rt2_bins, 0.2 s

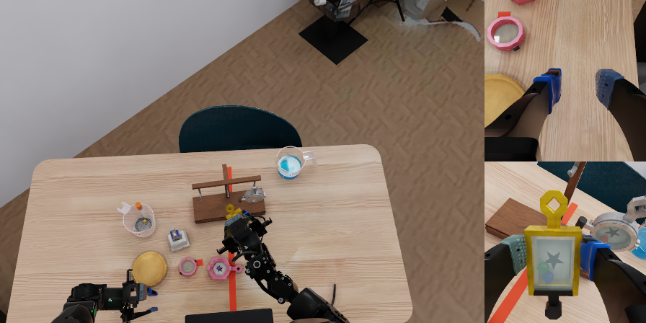R 357 -20 146, 86 26 -44, 40 -88 27, 46. L 160 221 73, 4 -79 -61, -100 -4 0, 33. Camera -29 -26 1299, 44 -2 -90, -6 -100 -1

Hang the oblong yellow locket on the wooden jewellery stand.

0 135 124 132 134 120 117 255 128 128 128 128 128 128 164
